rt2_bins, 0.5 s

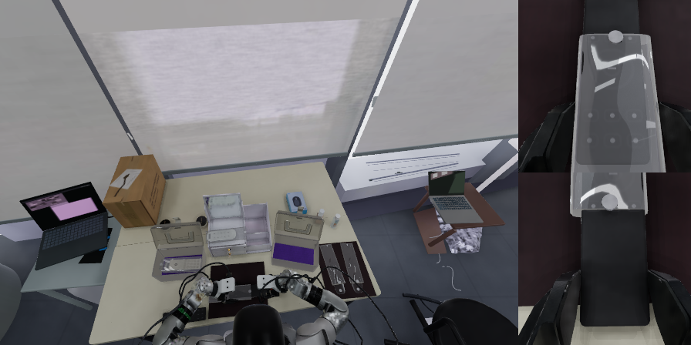R 214 -23 21, 2 61 -79, 100 -1 2, 45. L 211 88 19, 1 -73 -68, -100 -1 0, 55. Camera -46 6 1071, 65 -4 -76, -7 -100 0

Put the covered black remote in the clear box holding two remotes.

0 128 140 127 128 128 128 166 128 128 128 128 128 128 131
